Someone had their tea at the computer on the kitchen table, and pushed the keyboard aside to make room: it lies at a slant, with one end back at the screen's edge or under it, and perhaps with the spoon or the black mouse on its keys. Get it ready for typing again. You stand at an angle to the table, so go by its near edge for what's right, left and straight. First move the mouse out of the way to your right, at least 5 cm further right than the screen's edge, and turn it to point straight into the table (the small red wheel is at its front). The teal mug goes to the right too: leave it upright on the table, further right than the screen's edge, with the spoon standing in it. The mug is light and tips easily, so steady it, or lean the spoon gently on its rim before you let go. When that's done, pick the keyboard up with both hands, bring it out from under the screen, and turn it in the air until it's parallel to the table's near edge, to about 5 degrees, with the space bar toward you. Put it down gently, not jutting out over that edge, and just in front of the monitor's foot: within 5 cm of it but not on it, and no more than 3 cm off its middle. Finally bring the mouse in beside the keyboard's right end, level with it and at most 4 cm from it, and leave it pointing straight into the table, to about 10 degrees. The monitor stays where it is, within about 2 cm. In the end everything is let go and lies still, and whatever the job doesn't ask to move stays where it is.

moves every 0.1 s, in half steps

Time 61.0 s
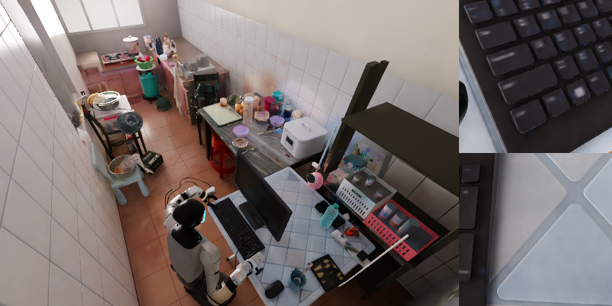C543 R541827372554569547554515417083e485798323 L479825467578561483504468405082e414792441

R569494377477508492500 L454442497497494490500
R565498373482510495500 L466450506499492492500
R565500367482510497500 L473456514504492494500
R557502376484510497500 L485464521506492494500
R552500386486510497500 L490472525508492495500
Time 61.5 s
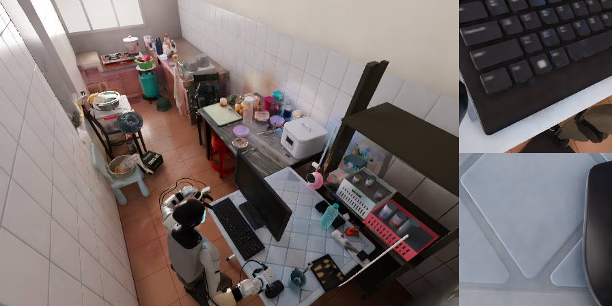C543 R551827350554574542554509416083e488787316 L474820463579558479503463407082e408790440

R542498407488510497500 L494476528508490495500
R535498423488510497500 L492478529510490497500
R522496446488510497500 L492478531510490497500
R515496459488508495500 L492480529510490497500
R510496467490508495500 L496484522506494498500
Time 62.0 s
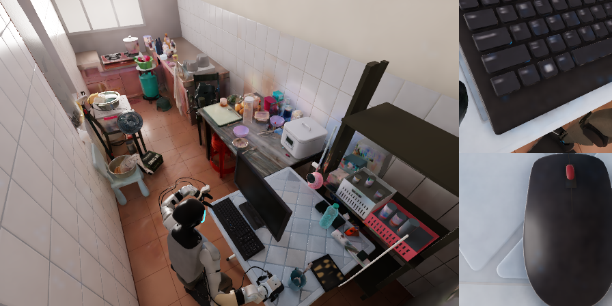C543 R555828342554574540553507415083e490784315 L473818465580557483505465406082e407790440

R512496469490508495500 L497490514504496498500
R510496469490508497500 L499494508
R510496469490508497500 L498496506
R508496475492506497500
R507498485496504498500
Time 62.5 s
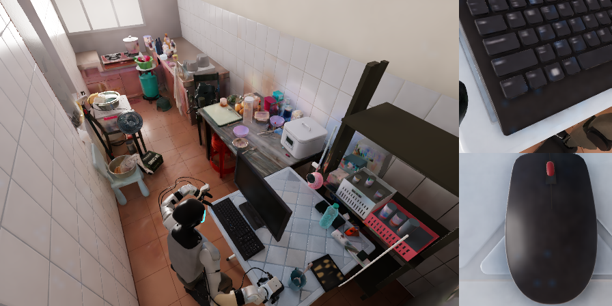C543 R555827339555575536551504414083e489783315 L473817466581557484506466406082e407789440

R503498492
R502498496
hold
hold
hold
R509524507
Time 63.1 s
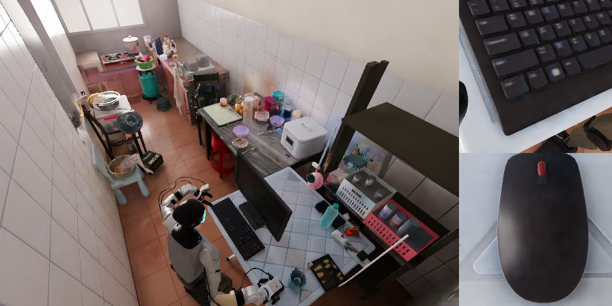C543 R556827339556575535550503413083e490783315 L473817466581557484506466406082e407789440

R517548513
R517560513
R510560505
R504548504
R504538504
